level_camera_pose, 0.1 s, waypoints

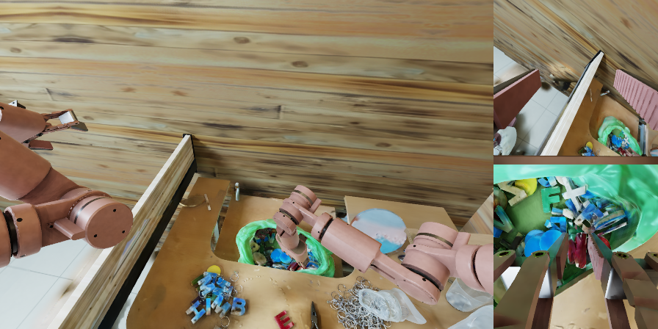R 169 733 429, 25 93 27, 72 0 -69, 24. L -410 281 466, 0 62 79, 88 -37 29, 81. Base. Camera 743, 0 61 79, 100 0 0
R542683357525593527572500431024 L398570367500562579588463529081 B500500500

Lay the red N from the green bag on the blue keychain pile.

R542687357526593526572500431024 L397570367500561579588462529081
